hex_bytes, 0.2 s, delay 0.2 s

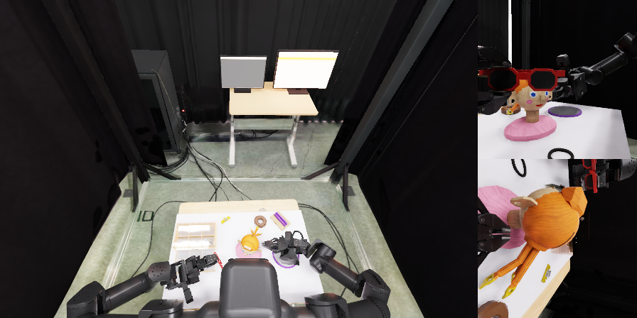R 165 1134 425, -92 34 19, 20 -1 98, 0. L -91 1057 328, 93 0 36, 0 100 0, 30. Camera 1211, 2 73 68, 100 -2 0

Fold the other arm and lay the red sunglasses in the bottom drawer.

7C482D84A80281D802FFF800800800800800800D16
